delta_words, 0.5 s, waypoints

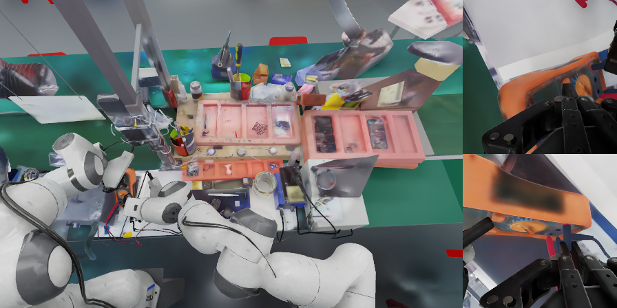R -451 1075 227, -73 66 20, 37 62 -70, 8. L -456 1028 307, 15 98 -10, -33 -5 -94, 0. Camera 1141, -1 92 39, 100 1 0

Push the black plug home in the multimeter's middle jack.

R left 4 up 16 near 16 tipaway 0 close 8 L right 2 down 23 near 1 tipaway 1
